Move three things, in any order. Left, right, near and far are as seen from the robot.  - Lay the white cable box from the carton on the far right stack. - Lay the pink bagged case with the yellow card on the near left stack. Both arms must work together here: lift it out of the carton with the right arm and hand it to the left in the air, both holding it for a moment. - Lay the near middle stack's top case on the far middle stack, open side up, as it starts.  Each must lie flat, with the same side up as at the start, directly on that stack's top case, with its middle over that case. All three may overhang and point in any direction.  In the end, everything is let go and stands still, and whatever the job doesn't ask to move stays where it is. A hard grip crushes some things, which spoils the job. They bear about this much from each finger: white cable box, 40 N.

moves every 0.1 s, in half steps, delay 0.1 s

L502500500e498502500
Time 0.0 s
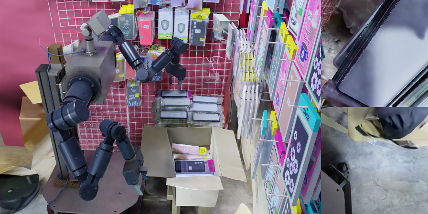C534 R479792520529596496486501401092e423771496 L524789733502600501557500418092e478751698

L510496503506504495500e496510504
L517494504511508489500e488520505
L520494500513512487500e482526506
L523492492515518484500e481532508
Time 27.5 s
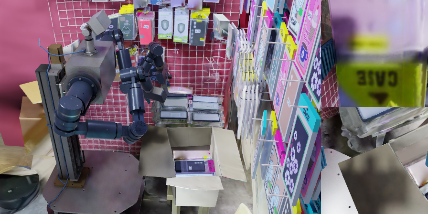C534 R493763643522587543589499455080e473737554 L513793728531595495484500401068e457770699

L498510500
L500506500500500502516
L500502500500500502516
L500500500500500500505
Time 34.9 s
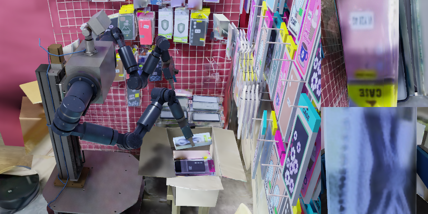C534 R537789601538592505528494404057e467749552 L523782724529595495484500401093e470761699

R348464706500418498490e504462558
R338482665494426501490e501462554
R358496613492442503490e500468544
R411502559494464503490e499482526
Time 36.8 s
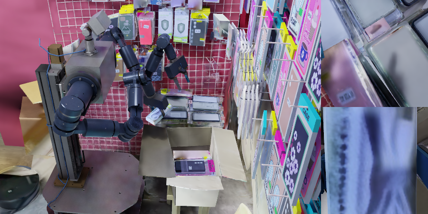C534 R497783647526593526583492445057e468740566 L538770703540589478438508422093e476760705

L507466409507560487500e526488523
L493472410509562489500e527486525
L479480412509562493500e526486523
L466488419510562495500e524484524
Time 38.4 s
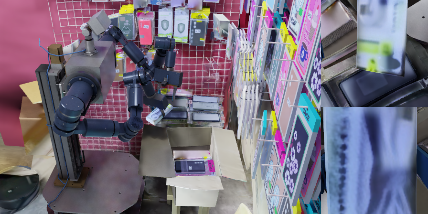C534 R497783647526593526583492445057e468740566 L507768662489594468416508553093e492749721

hold
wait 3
L502530496e491516509
L505586487500502500500e474546523
L503596490e470550523
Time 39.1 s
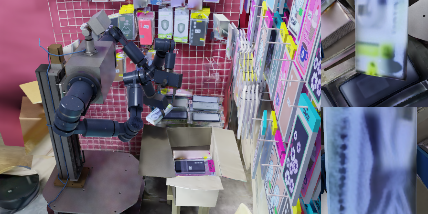C534 R497783647526593526583492445057e468740566 L507773661489594468417509555093e491751723

L500548496e485524512
L500510500
hold
hold
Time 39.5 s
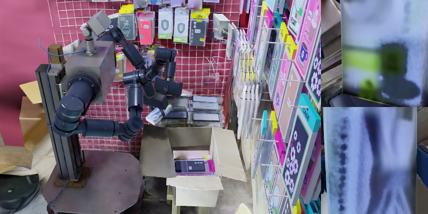C534 R497783647526593526583492445057e468740566 L507782660488594468417508555093e488756725

hold
L500500500500502500460
L500500500500502500460
L500500500500500500466
L500500500500500500481
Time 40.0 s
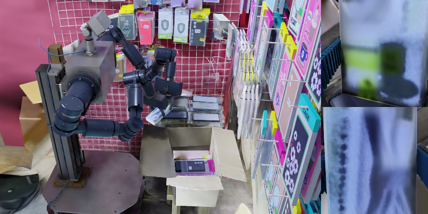C534 R497783647526593526583492445057e468740566 L507782660488594469417508555059e488756725

L500500500500500500482
L500500500500500500482
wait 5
R500500500500500500535
R500500500500500500535
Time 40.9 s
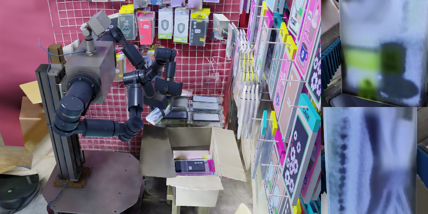C534 R497783647526593526583492445065e468740566 L507782660488594468417508555059e488756725

R500500500500502500519
hold
hold
hold
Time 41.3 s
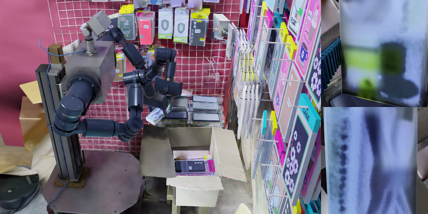C534 R497783647526593526583492445092e468739565 L507782660488594468417508555059e488756725

R491464487
R481426476
R482426458504510500500
R482434441510518499500
R485442433510520499500e498524480
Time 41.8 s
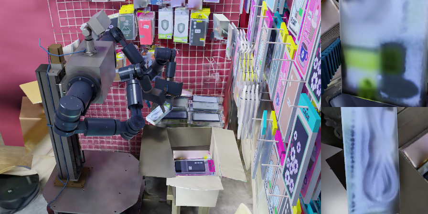C534 R494769640527592527580494440092e470737564 L507782660488594468417508555059e488756725

R487446429510522499500e495524486
R485448429512524499500
R487446431512522499500
R494470460506512499500
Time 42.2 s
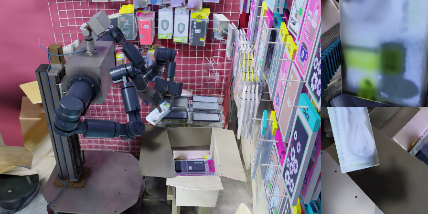C534 R490757625533590530569499427092e470740560 L507782660488594468417508555059e488756725

R499494492
hold
hold
L504500500500496500490e500500498
L514502497502488502490e499500494
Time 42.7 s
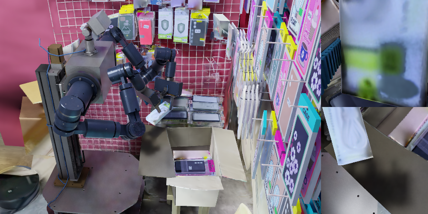C534 R490754622534589530566500425092e470740559 L507782660489594469417508555059e488756725

L527506493502476502490e499500488
L541506490502462502490e494502484
L551510491504452502490e494502479
L560512492504444502490e494500477
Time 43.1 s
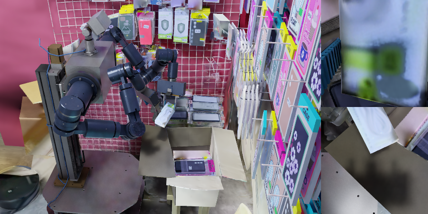C534 R490754622534589530566500425092e470740559 L515783659495595469406506534059e487756722

L566512495504438502490e493500473
L568514501506434501490e491500469
L569518509506428501490e491500467
L568518513506426499490e489500467
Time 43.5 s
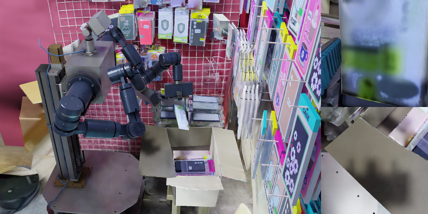C534 R490754622534589530566500425092e470740559 L529786659508596473401504484059e486756716

L566516518506426497490e489498467
L560514522504430496490e489498467
L553514525504432496490e487498467
L547514525505434493490e487496467
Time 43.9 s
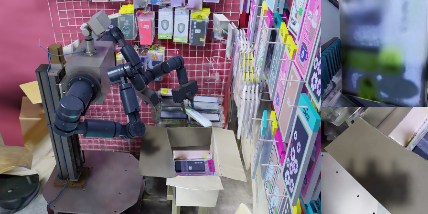C534 R490754622534589530566500425092e470740559 L543790663522597486426507433059e483756709

L539510526505440491490e487496469
L533508527503446492490e489496473
L526506523503454492490e489494475
L522502522503462492490e492494479
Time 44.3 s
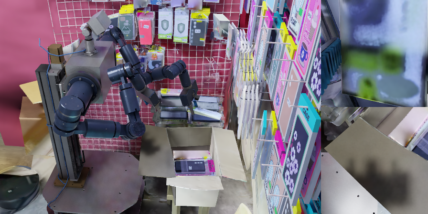C534 R490754622534589530566500425092e470740559 L552792670531595503468513406059e480755703

L516502517503470494490e492496483
L511500511503478494490e495496488
L507500505502488496490e495500494
Le498500498
